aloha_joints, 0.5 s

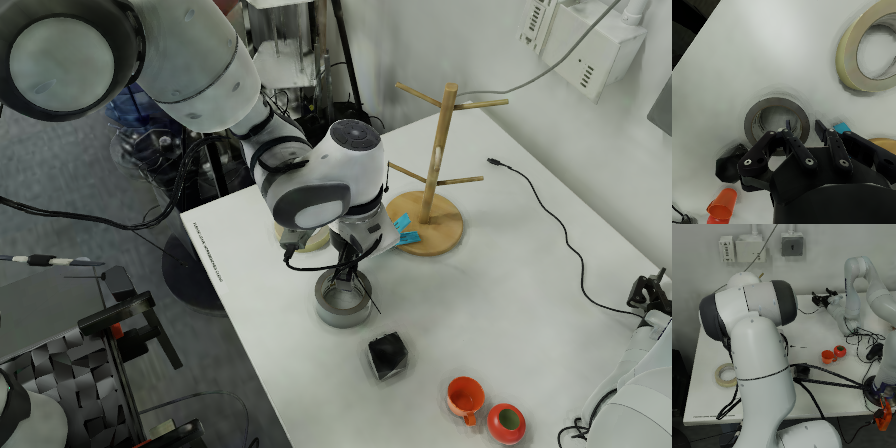R joints 17 39 -10 -120 16 157 36, 565 56 34, -1 0 -100, 65 76 -1, 47. Camera 288 -407 865, 29 55 -78, 88 -47 0
[0.300, 0.676, -0.172, -2.089, 0.276, 2.740, 0.624, 0.54]

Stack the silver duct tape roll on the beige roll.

[0.300, 0.676, -0.171, -2.088, 0.283, 2.740, 0.624, 0.07]
